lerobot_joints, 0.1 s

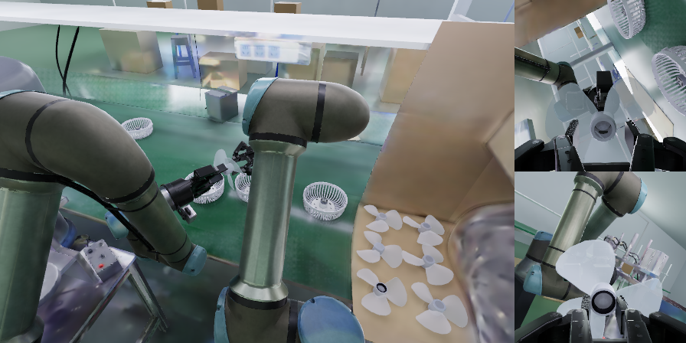R joints 65 -49 75 -27 -53 -25, 504 -135 213, -47 88 0, 79 43 43, 29. L joints 54 -52 130 -259 -116 -64, 478 -94 219, 47 -88 0, 39 21 -90, 52. Camera -135 -69 700, 77 -17 -62, -22 -97 0
{"right_j1.pos": 65.3, "right_j2.pos": -48.6, "right_j3.pos": 74.6, "right_j4.pos": -26.8, "right_j5.pos": -53.0, "right_j6.pos": -24.5, "right_grip.pos": 34, "left_j1.pos": 54.1, "left_j2.pos": -51.9, "left_j3.pos": 130.3, "left_j4.pos": -259.2, "left_j5.pos": -116.3, "left_j6.pos": -63.6, "left_grip.pos": 60}

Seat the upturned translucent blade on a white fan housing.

{"right_j1.pos": 65.3, "right_j2.pos": -48.6, "right_j3.pos": 74.6, "right_j4.pos": -26.8, "right_j5.pos": -53.0, "right_j6.pos": -24.5, "right_grip.pos": 0, "left_j1.pos": 53.7, "left_j2.pos": -51.7, "left_j3.pos": 129.5, "left_j4.pos": -258.6, "left_j5.pos": -115.9, "left_j6.pos": -63.6, "left_grip.pos": 55}
